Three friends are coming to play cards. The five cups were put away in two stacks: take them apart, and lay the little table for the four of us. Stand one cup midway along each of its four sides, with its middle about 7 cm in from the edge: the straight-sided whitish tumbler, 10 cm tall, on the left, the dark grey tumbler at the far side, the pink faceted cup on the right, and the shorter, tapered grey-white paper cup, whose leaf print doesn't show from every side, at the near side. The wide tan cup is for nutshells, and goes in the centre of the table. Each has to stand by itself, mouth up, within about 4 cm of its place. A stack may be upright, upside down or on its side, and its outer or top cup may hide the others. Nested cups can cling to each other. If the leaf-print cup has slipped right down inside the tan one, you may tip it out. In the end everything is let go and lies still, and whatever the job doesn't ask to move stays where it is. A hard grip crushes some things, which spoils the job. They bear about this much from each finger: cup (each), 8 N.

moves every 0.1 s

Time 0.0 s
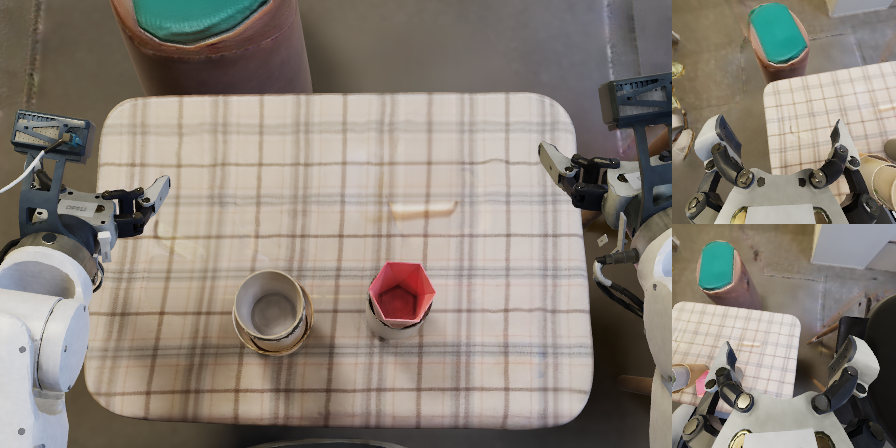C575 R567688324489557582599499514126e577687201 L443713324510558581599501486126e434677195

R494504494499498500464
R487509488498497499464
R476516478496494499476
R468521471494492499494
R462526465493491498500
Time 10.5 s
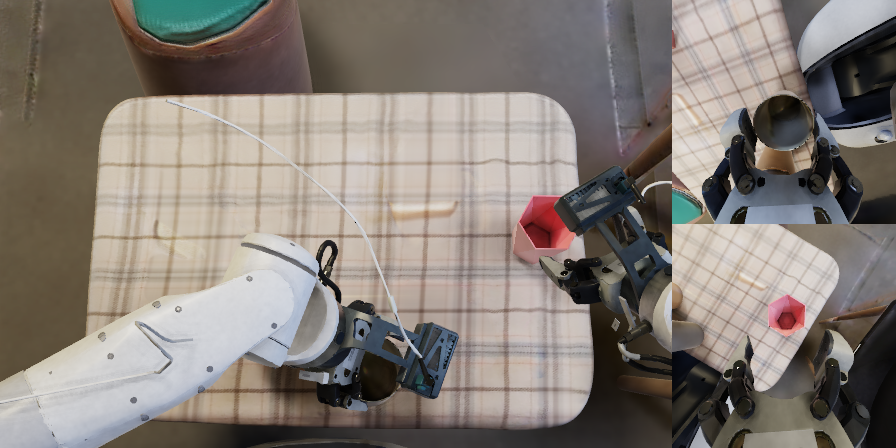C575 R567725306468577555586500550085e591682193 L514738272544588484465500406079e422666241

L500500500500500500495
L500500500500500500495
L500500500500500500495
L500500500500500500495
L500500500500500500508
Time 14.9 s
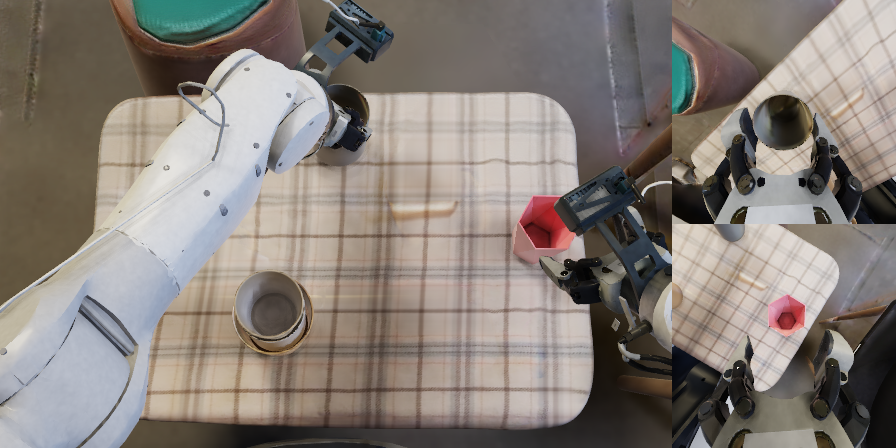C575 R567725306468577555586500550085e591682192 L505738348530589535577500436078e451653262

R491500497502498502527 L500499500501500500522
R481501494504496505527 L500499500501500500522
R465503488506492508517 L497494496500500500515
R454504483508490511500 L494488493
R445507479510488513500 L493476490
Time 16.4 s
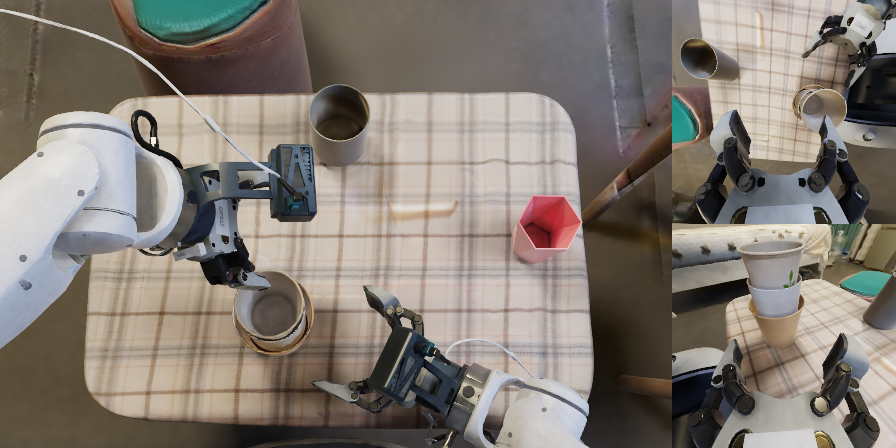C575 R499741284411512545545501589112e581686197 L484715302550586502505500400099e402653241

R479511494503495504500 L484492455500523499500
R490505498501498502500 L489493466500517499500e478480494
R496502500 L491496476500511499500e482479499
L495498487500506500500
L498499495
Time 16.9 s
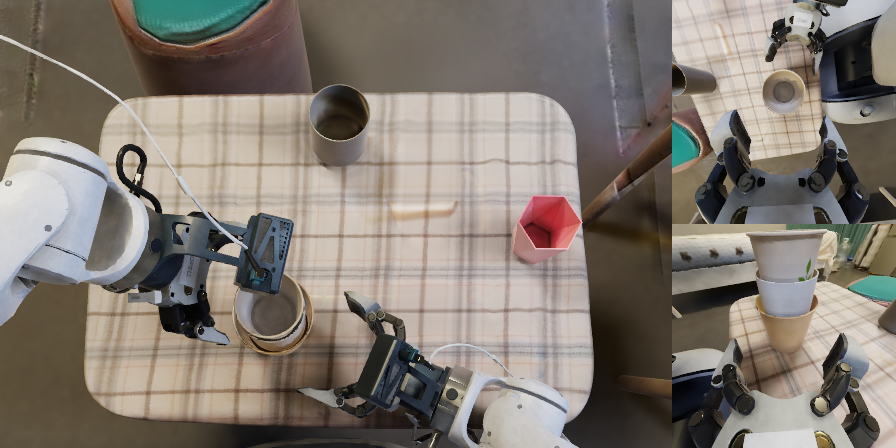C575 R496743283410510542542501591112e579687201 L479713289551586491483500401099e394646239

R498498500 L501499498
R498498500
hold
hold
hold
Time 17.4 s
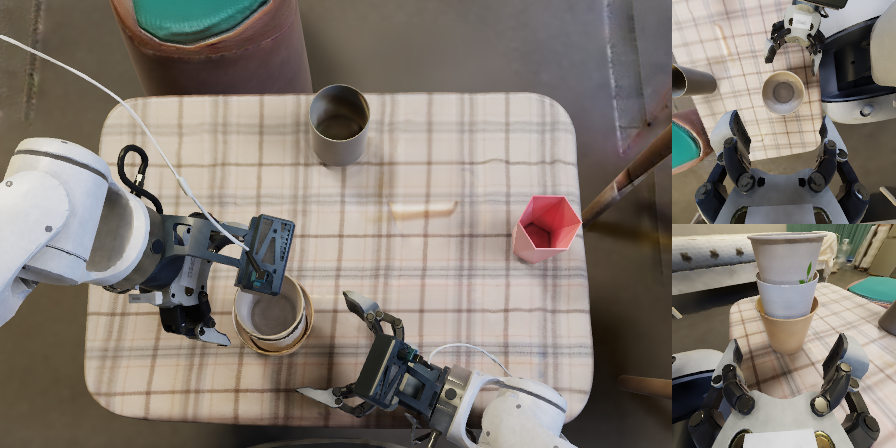C575 R495743283410509542542500591112e578687202 L479712289551586491482500402099e394647239

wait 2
R490501506500500499495 L507509500500500500495
R479502511500500499495 L514519500500500500495
R472502515500500500495 L519526497500500499495
R471503515500500500495 L519528496500500500495e511504510
R476503512500500500495 L515523496499500500495e507497513
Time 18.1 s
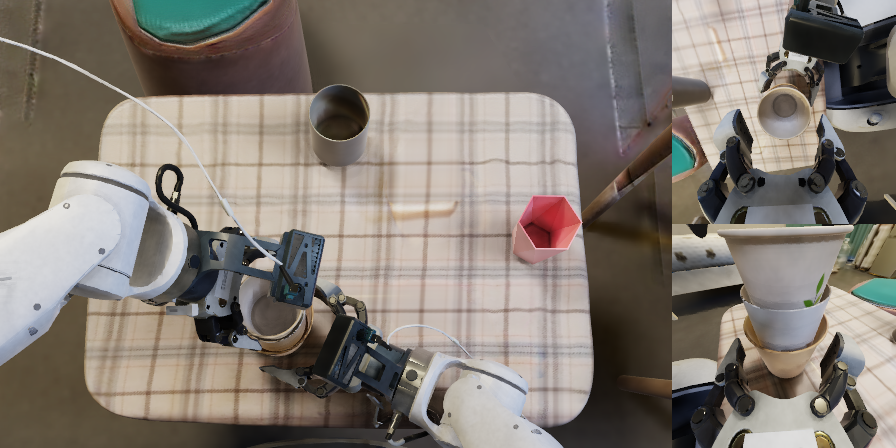C575 R484744289410510542543500590104e571688207 L486723288551586491483500402092e398650240

R483502509500500500495 L509517498499501501495
R492502504500500499495 L504508500500500500495
R498501502500500499495 L503502500500500499495
R500501500500499500495 L501500501500500500495
R500501500500499500495 L500500501500500500495
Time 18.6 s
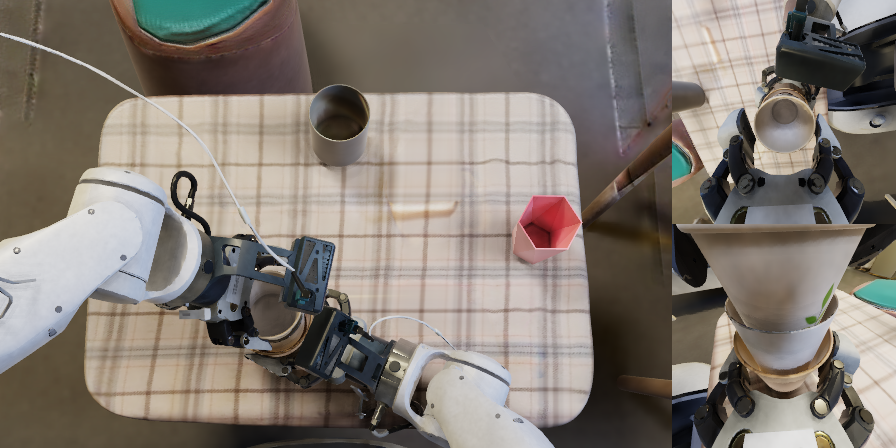C575 R481744291410510542542500591096e568688210 L488726288550586491482500402084e400650242

R500501500500500500495 L501500500500500500495
R501501500500500500495 L501499500500500500495
R501500500500500500495 L500500500500500500495
R501501499500500500495 L500500500500500500495
R500500500500500500495 L501500500500500500495
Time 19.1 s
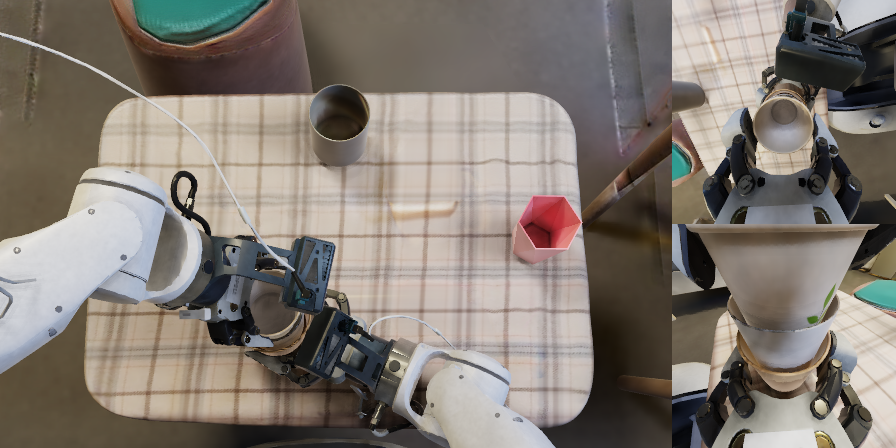C575 R481744291410510542542500591091e568688210 L488726288550586491482500402076e400651243

R500500500500500500495 L501500500500500500495
R500500500500500500508 L500500500500500500495
hold
hold
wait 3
L500495500
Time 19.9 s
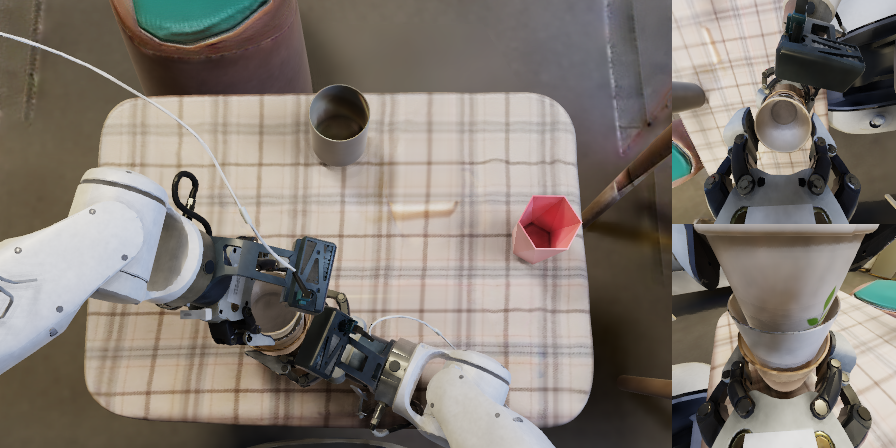C575 R481744291410510542542500591090e568688210 L488726288550586491482500402072e400650243

L500491500
L500485502e492484509
L500482502e491480510
L498483502
L499486500
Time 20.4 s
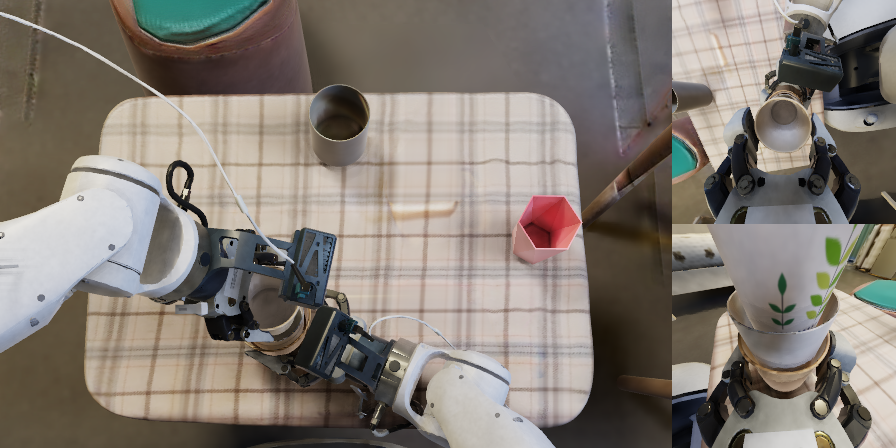C575 R481744291410510542542500591090e568688210 L488718288551586491482500402072e397645246

L499492500
L500497501e498494502
Le498495502
hold
hold
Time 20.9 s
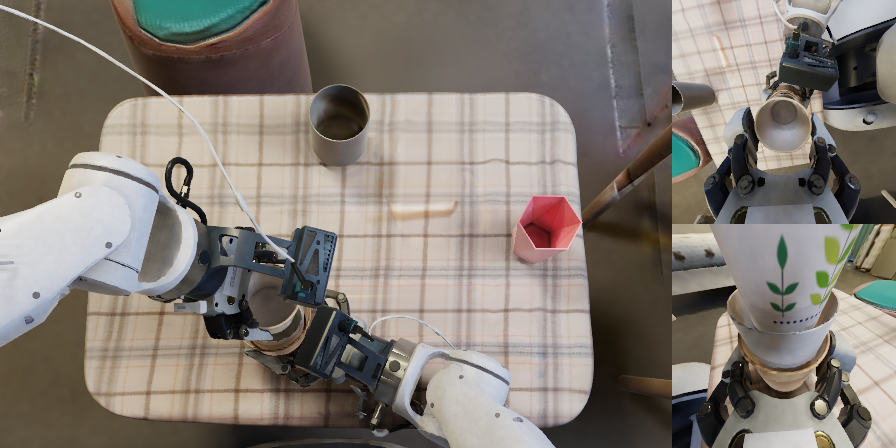C575 R481744291410510542542500591090e568688210 L488717288550586491482500402072e396643246

hold
L500495500
L500491500
L500484501
L500479502
R503493504 L499475499e491481503
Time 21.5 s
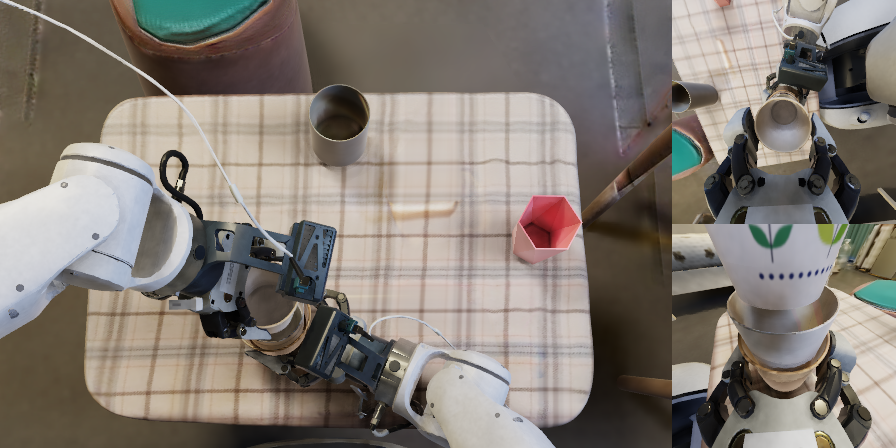C575 R481744291410510542542500591090e568688210 L488710287551586490483499402072e395640246

R506486507500501500500 L498473494e488479501
R513487519500503500500 L496487480
R518493527500505501500 L496500469
R523497534501505500500 L508514470
R523498534501505500500 L521520479
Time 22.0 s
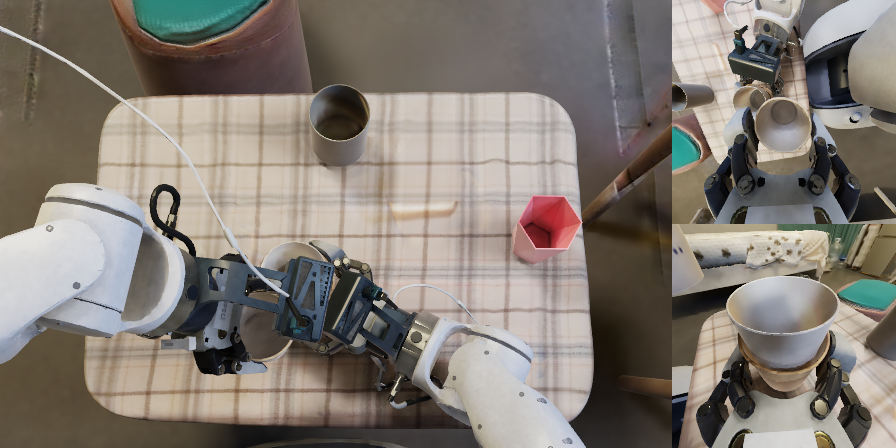C575 R489741301412510547547500588090e570688213 L489708278550586492483501401072e391637244

R523498534500505500500 L529523487
R522499533500505500500 L530524493
R520501530501504500500 L527527496
R517502527501504501500 L524530496
R511506518 L517532496
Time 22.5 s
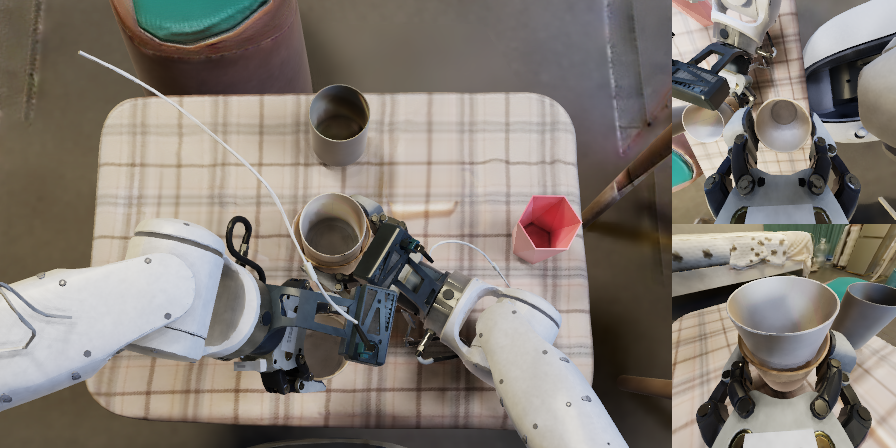C575 R499742315416510553554500584090e571687221 L502721276551586492482501402072e401647248

R506509510 L511532497
R501506504 L505531498
R500502502 L504529498
L502525498
L501522498
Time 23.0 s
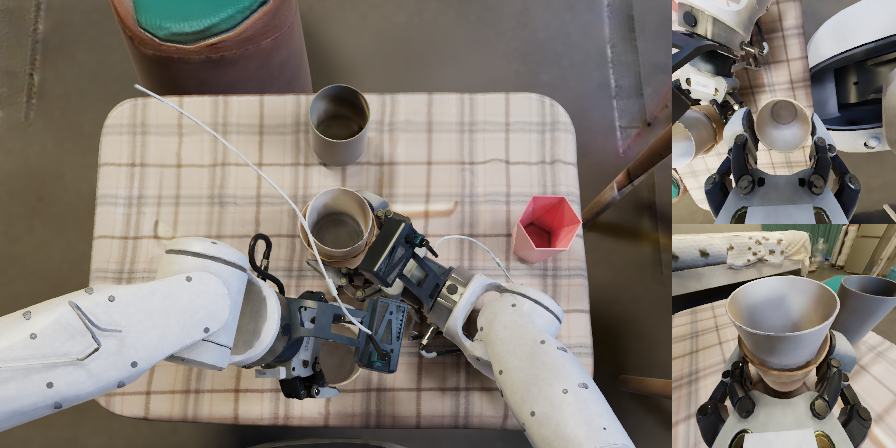C575 R500744316416510554554500584090e570686225 L505735275551586491482500402072e407653248

L501518498
L501516498
L500513498
L500511498
L500509498
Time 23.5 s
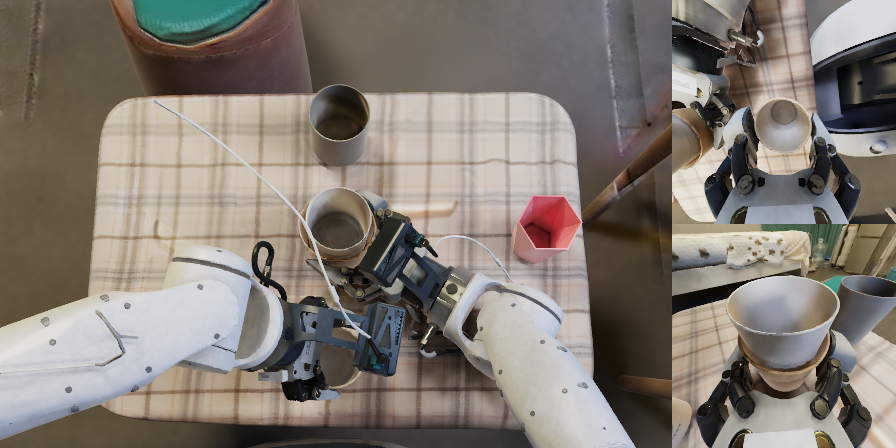C575 R500744316416510554554500584090e570686225 L505741275551586491483500402072e409655247

L500508498
L500506499
L501503499e501504496
Le501504496
hold
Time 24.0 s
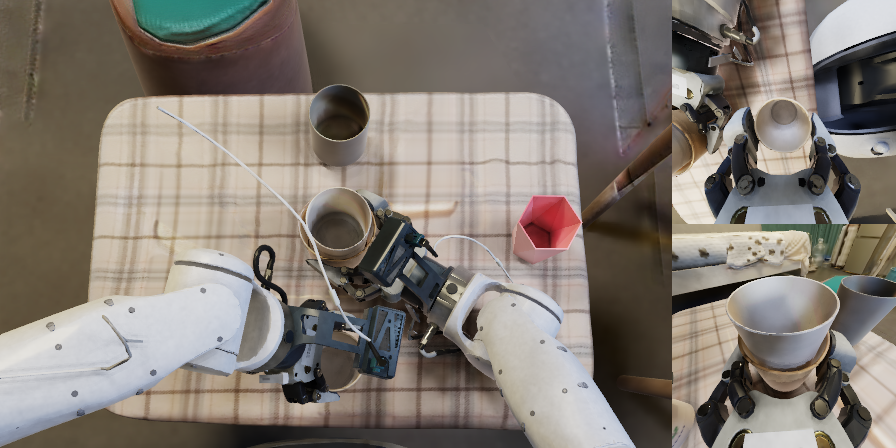C575 R500744316416510554554500584090e570686225 L505743275551586491482500402072e410656246

hold
hold
hold
L500500500500500500527
L500500500500500500527
L496494500500500500518
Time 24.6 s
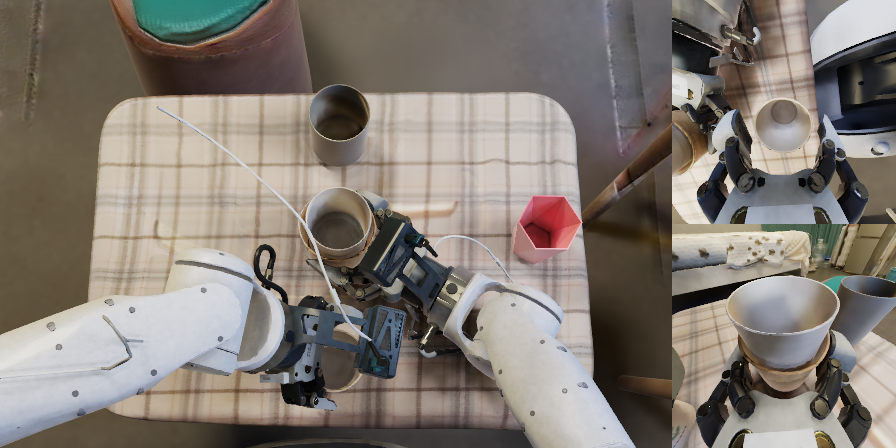C575 R500744316416510554554500584090e570686225 L505743275550586491482500402097e409656246

L493488501
L488479502
L485473504
L484466513
L485461520
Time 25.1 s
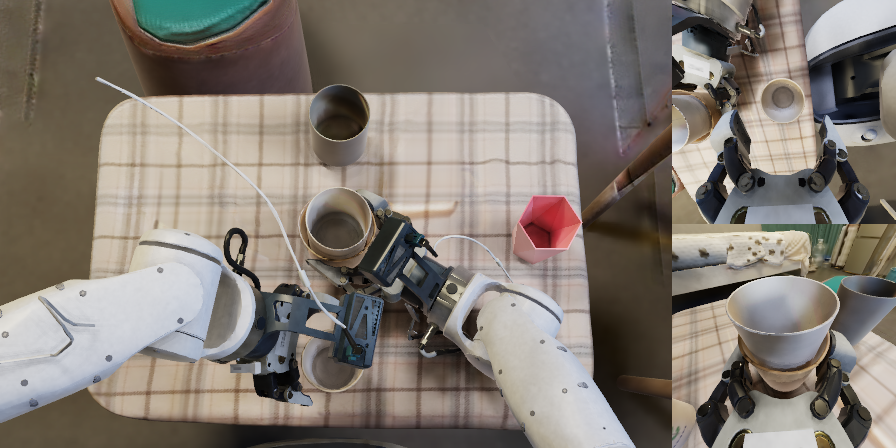C575 R500744316416510554554500584090e570686225 L498731277550586490482498402099e404650247

L492461537502501502500
L498464549502503503500
L504473560503503503500
L503484563503502503500
L503494555501501503500
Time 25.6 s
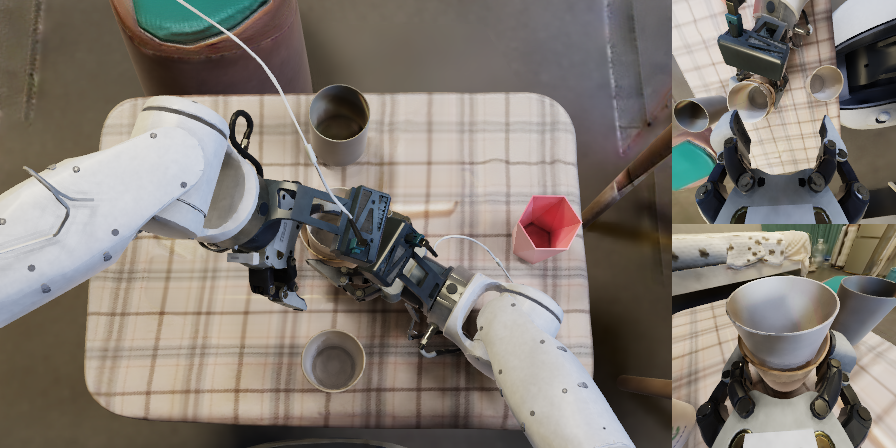C575 R500744316416510554554500584090e570686225 L498718301545589489477500403099e411643259

L503499548501501503500e530484528
L502501535e523483523
L498503525
L498503512
L500501503
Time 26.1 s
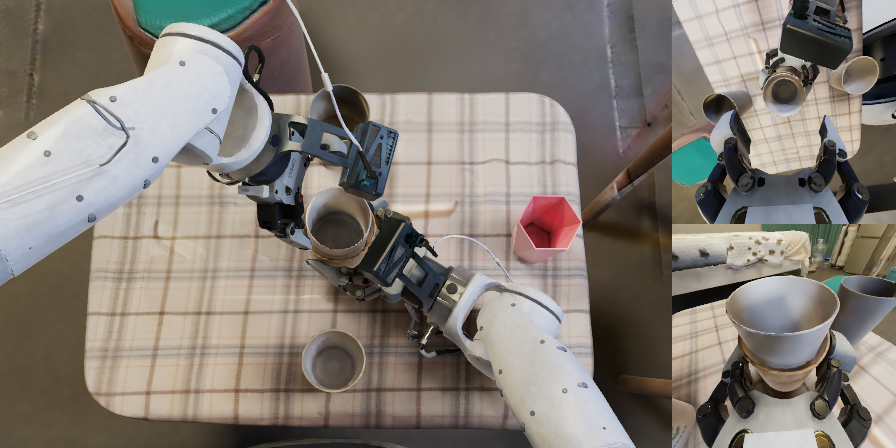C575 R500744316416510554554500584090e570686225 L499719315543590490476500403099e421639266

hold
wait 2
L505511498500501501495
L510522498500501501495
L514529495499500500495
L513531495499499500495e519503505
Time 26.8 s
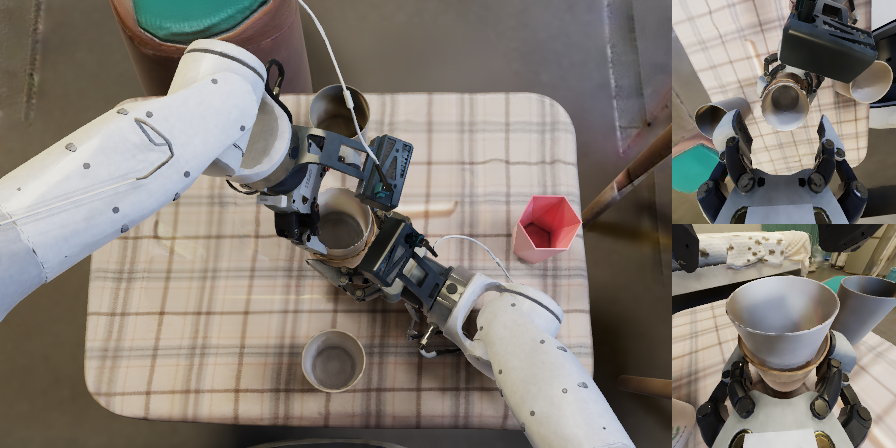C575 R500744316416510554554500584090e570686225 L504727314543590489476500403093e426642267

L510525496499499500495e516498506
L504519498500501502495
L501510500501500501495
L501503499500500500495
L499501499500500500495
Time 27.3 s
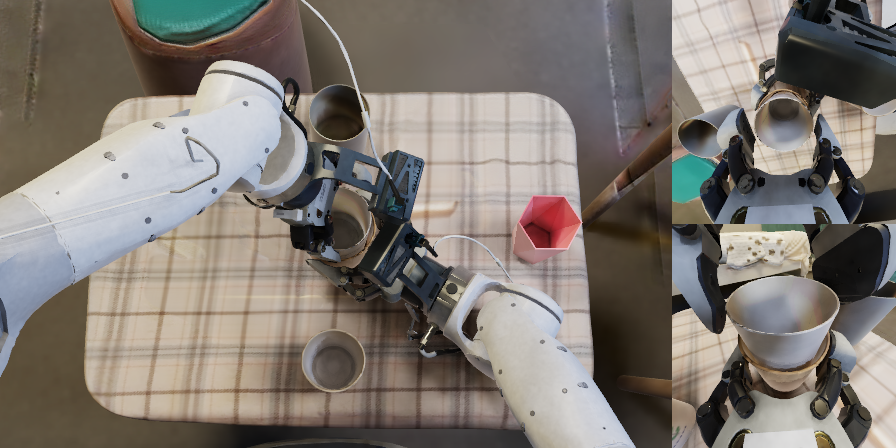C575 R500744316416510554554500584090e570686225 L506733313543590489476500403085e430642268

L499501500500500500495
L500501500500500500495
L500501500500500500495
L500501500500500500495
L500500500500500500495
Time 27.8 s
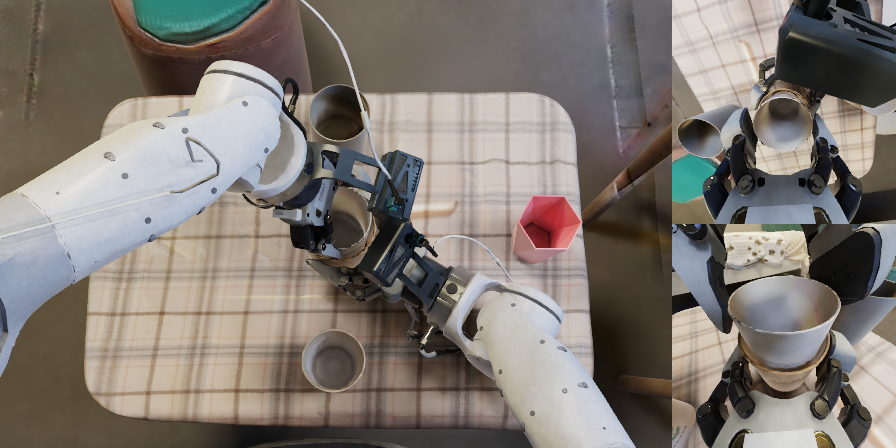C575 R500744316416510554554500584090e570686225 L506733313543590489476500403078e430642268

L500500500500500500495
L500500500500500500495
L500500500500500500495
L500500500500500500508
hold
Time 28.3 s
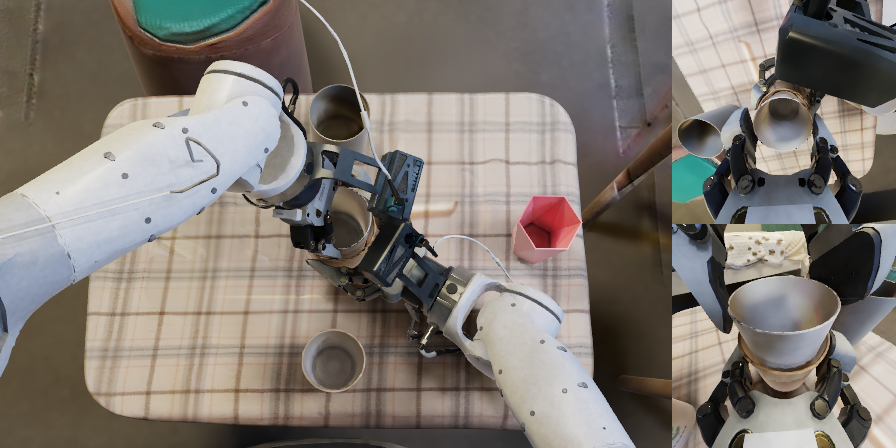C575 R500744316416510554554500584090e570686225 L506733313543590489476500403077e430642268

hold
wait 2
L500494500
L499488501
L499476502e490481507
L499468504e488475509
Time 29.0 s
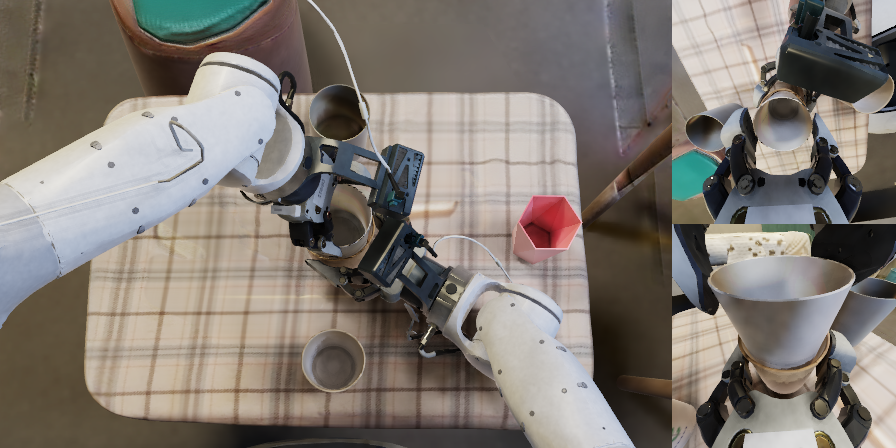C575 R499744316416509554554500584090e570686225 L506727313543590489476499403078e428638269

L497463504
L498460503
L500465503
L501472504
L500485502e497485504
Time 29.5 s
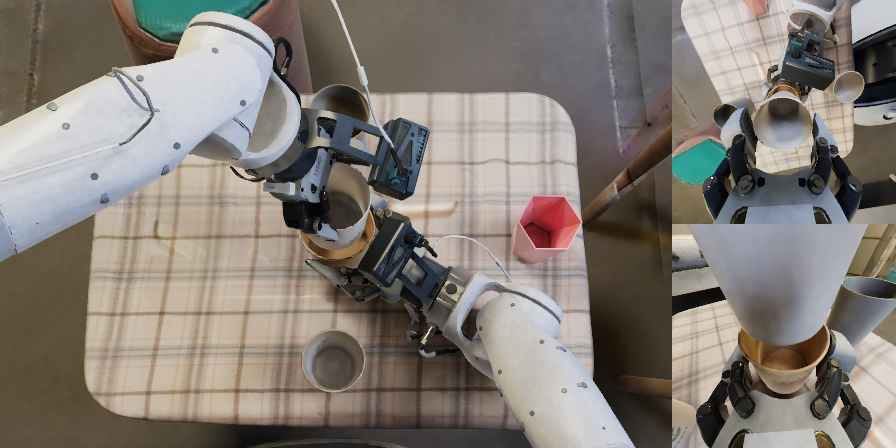C575 R499744316416509554554500584090e570686225 L505712313543590489476500403077e423630271

L500494502e499490503
L498499501
hold
hold
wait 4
R500500500500500500517 L491498500500496500500
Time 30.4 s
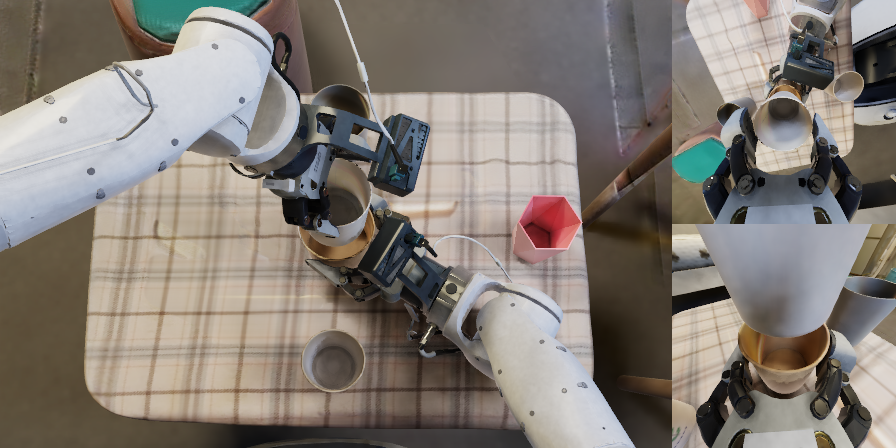C575 R500744316416509554554500584093e570686225 L505711313543590490477500403077e421627271

R500499500500500500517 L481496500500492500500
R506498496500500500511 L463499500500487500500
R512498492 L453502498500483500500
R522499485 L443512497500480500500
R527496481 L442517495499479500500
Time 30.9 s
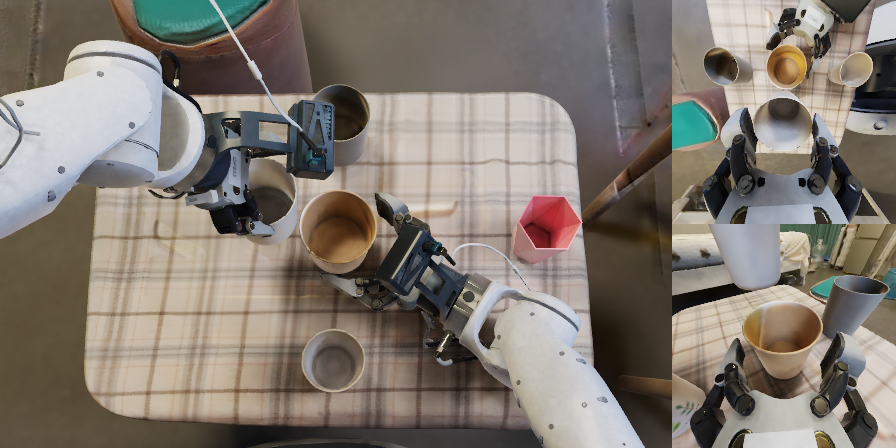C575 R506742313416509554554499584107e574686220 L483713315544590503506501400077e404626263

R531488479 L440523495499479500500
R530480478 L442526495499479500500
R523479483 L444528494499480500500
R515483488 L446527494499481500500
R506490493 L456527495499484500500e487510477
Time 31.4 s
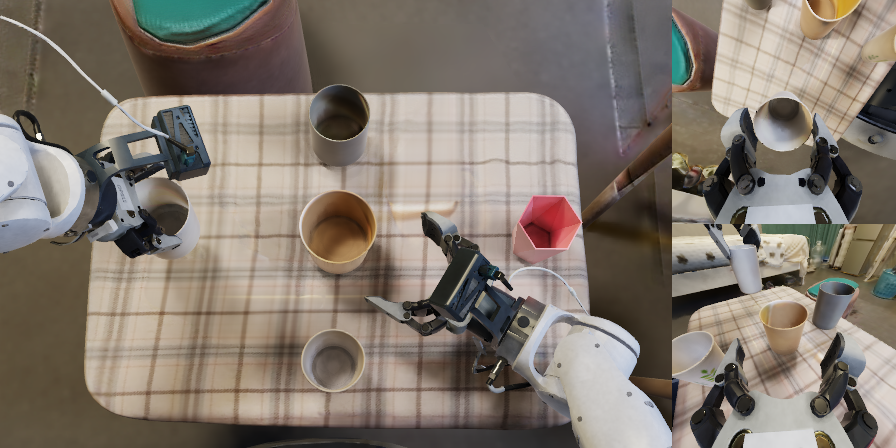C575 R517735306417510554554500584107e584686207 L455725314540590518541500409077e390627249

R502497497 L464528496499487500500e492512482
R499500498 L480525498500492500500
L488524499500496500500
L497519499
Re506498501 L498517498
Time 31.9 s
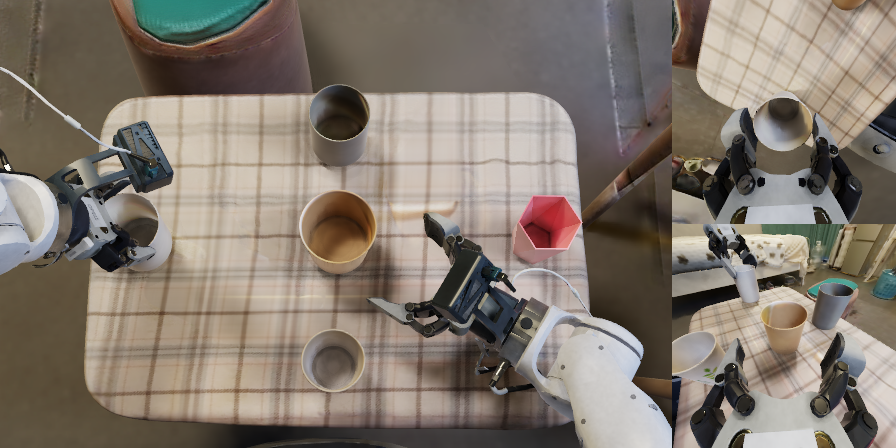C575 R517734305417509554555500584107e585686206 L447736314538590522550500413077e389632246

Re506498501 L500509499
L500504498
hold
hold
hold
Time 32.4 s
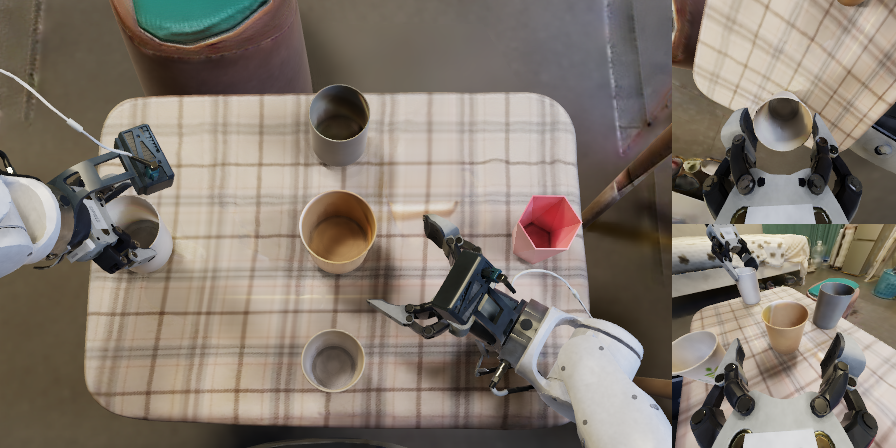C575 R517734305416510554554500584107e586685206 L447737314538590522550500413077e390633246

hold
hold
hold
hold
L501500500500500500517
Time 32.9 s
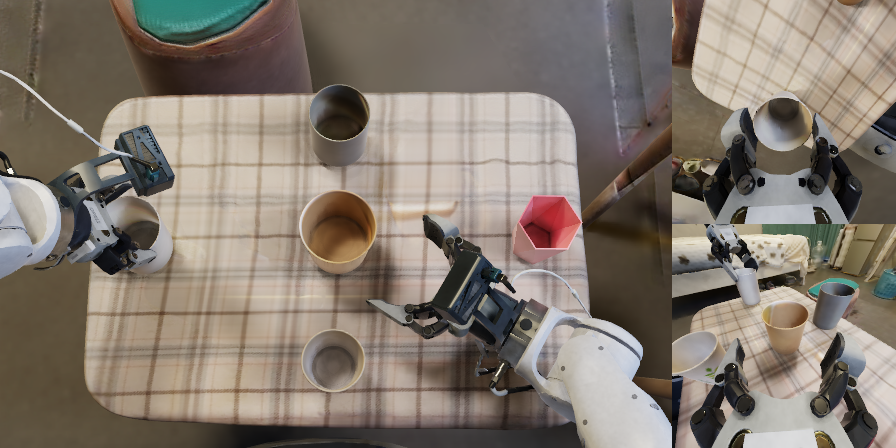C575 R517734305416510554554500584107e586685206 L447737313538590522550500413080e390633246

L501500500500500500517
L498495499500500500511
L495489497
L491481496
L490474496
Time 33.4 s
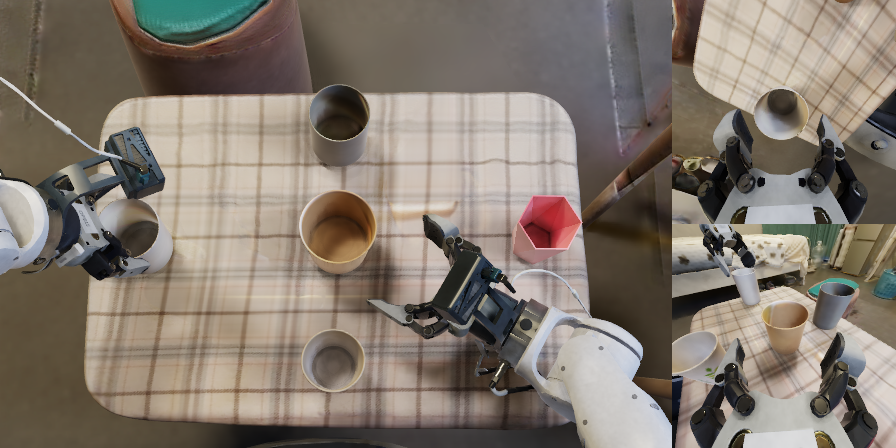C575 R517734305416510554554500584107e586685206 L444733311538590521550499413093e387630243

L489465496
L489459496
L491459498
L493461498
L495470499
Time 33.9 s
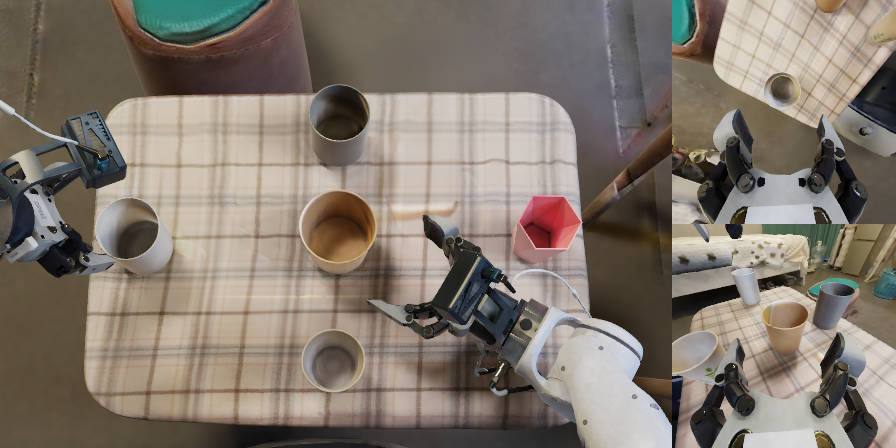C575 R517734305416510554554500584107e586685206 L439716309538590521550499413093e381621236

L496477501
L499488501
L500494501
L500498501
L499498501
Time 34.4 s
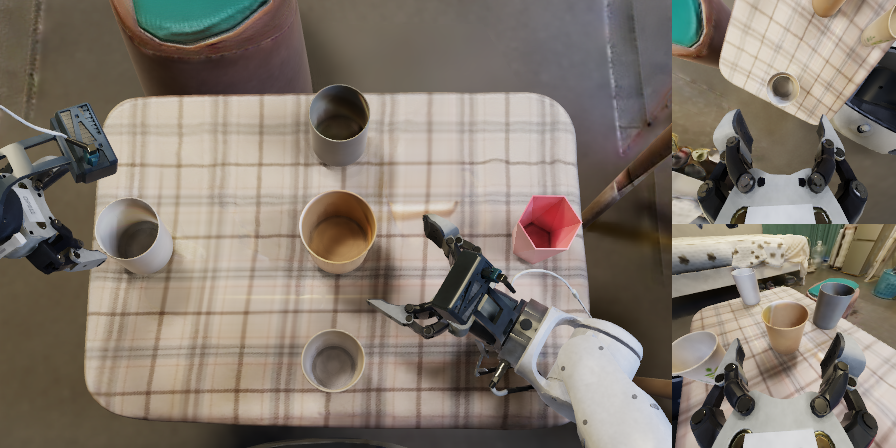C575 R517734305416510554554500584107e586685206 L439711308538590521550500413093e379618235

L499498501
L499498501
L500499501
hold
hold
hold
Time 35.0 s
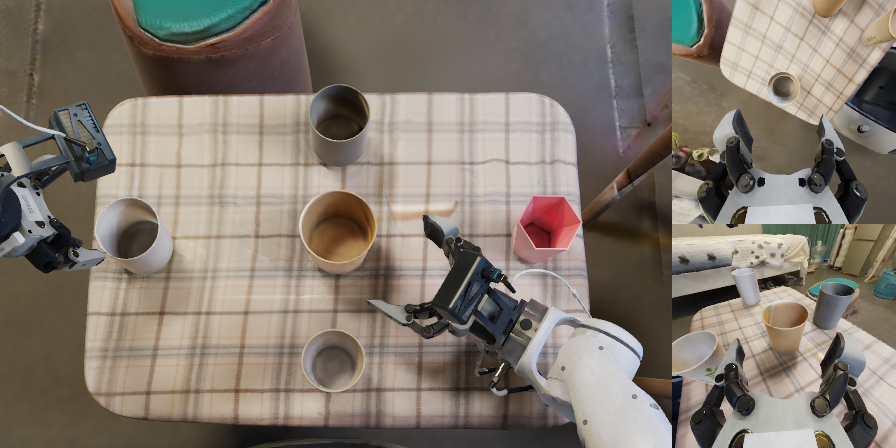C575 R517734305416510554554500584107e586685206 L439711309538590522550500413093e379618235

hold
hold
hold
hold
hold
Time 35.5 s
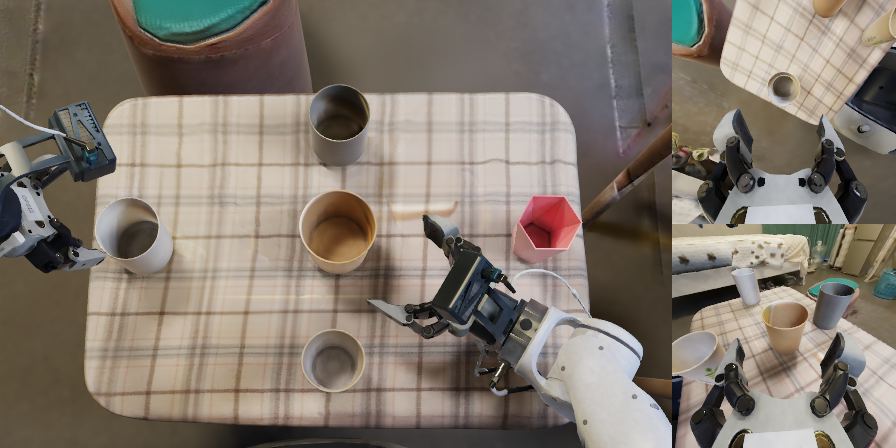C575 R517734305416510554554500584107e586685206 L439711309538590522550500413093e379618235

hold
hold
hold
hold
hold
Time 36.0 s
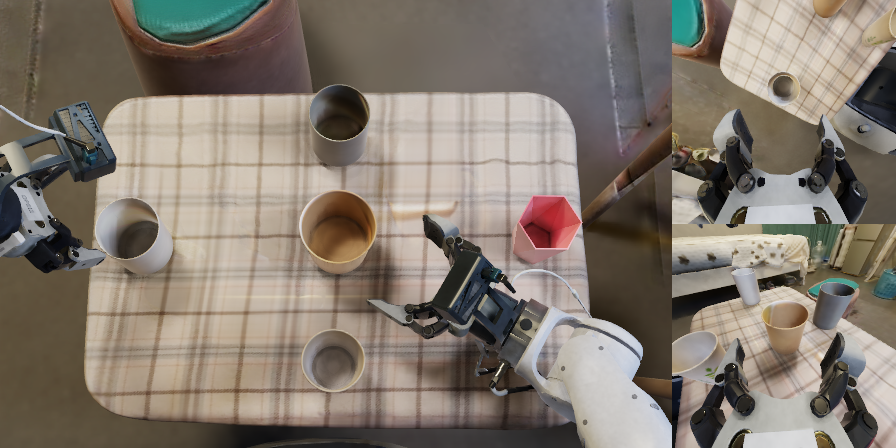C575 R517734305416510554554500584107e586685206 L439711309538590522550500413093e379618235

done
